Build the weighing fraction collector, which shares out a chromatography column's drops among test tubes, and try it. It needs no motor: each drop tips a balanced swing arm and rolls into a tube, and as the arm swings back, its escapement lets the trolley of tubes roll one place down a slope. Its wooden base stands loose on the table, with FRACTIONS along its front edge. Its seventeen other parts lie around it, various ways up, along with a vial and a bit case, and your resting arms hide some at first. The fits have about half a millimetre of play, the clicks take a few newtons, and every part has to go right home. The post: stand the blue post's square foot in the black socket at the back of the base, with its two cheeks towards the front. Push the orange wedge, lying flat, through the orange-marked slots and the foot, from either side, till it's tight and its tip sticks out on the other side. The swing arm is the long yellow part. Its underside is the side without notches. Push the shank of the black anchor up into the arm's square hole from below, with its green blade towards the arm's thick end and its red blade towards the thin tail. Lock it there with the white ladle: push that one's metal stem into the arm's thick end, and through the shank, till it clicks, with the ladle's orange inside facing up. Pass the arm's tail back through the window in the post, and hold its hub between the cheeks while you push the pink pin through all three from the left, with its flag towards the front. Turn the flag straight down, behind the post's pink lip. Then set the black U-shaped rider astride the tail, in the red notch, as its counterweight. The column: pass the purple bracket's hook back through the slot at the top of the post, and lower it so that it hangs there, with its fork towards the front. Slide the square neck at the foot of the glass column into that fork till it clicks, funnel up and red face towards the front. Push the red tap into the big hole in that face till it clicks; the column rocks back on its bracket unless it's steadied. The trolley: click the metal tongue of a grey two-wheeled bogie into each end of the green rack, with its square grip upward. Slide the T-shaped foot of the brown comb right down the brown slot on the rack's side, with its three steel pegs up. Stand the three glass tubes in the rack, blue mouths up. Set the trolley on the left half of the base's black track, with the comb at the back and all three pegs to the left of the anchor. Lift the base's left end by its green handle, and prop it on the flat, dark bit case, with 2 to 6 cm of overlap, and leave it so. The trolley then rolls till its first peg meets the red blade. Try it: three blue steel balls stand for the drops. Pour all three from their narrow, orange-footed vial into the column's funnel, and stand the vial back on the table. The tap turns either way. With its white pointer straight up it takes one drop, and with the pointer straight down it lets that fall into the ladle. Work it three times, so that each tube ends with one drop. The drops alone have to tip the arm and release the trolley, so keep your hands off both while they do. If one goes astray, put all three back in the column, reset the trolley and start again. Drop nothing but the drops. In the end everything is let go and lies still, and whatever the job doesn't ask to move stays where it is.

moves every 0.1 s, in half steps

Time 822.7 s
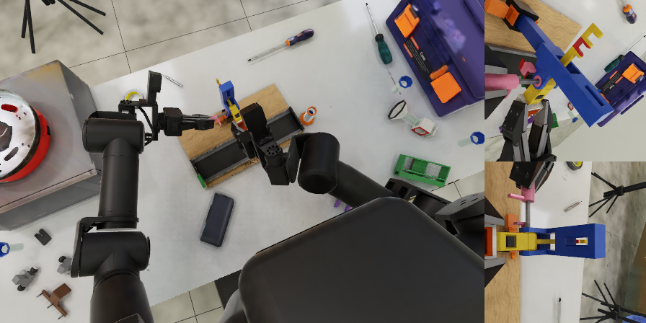C579 R500691318462563568587500549034e598657246 L480693317593536510534429438016e441643235

L507498505e490494503
L504498501
L506498502
L508498503
L507498505
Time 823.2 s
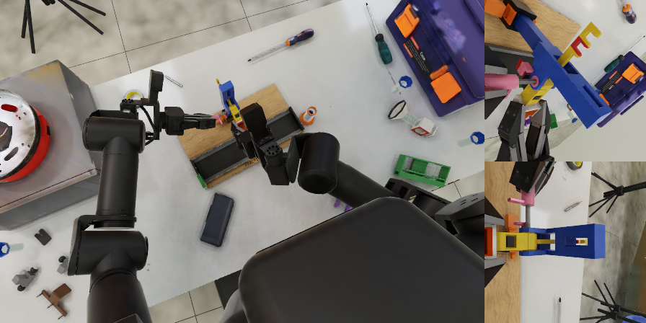C579 R500691318462562568587500549034e597657246 L481693318593536510534429438016e441643236

L507498505
L511498506
L512498507
L512498507
L511498506
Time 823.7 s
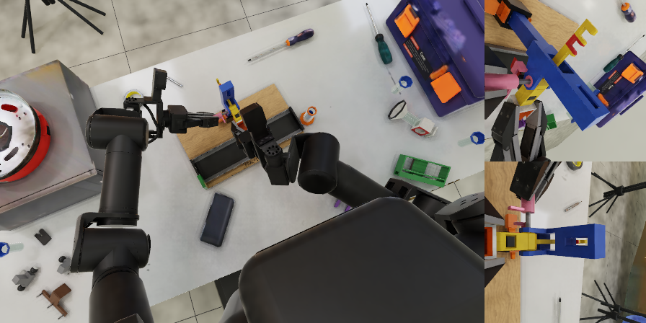C579 R500691318462562568587500549034e597657246 L483693319593536510534429438016e442642237

L512498507
L512498507
L509498505e494494504
L508498503e492492504
L504498501
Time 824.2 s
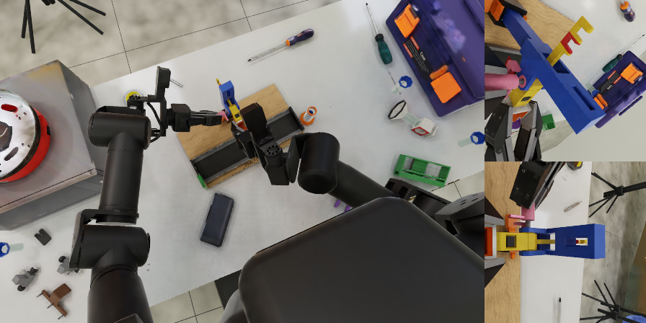C579 R500691318462562568587500549034e597657246 L485693320593536510534429438016e442642238

L506498502
L507498505
L509498505
L509498505
L508498503
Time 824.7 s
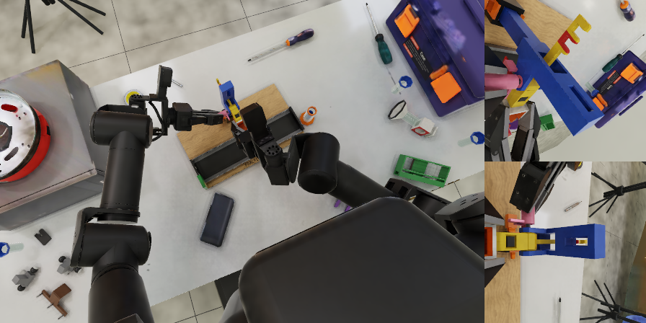C579 R500691318462562568587500549034e597657246 L486693321593536510534429438016e442641239

L508498503
L508498503
L508498503
L508498503
L507498505e494492504
